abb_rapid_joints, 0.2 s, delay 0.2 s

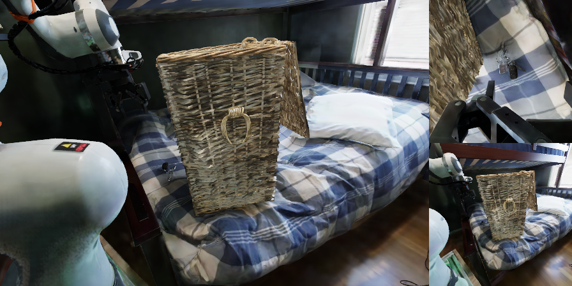R joints 42 0 6 -124 -9 126 15, 375 394 343, 11 -5 -99, -61 78 -11, 80. Camera 19 -300 573, 65 60 -46, 63 -77 -10
MoveAbsJ [42.4,-0.4,6.5,-124.5,-9.1,126.1,15.4], vmax, fine, tool0;
g_MoveTo 80.0;

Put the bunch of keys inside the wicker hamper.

MoveAbsJ [41.4,22.9,5.1,-113.5,-9.3,137.5,9.0], vmax, fine, tool0;
g_MoveTo 79.5;
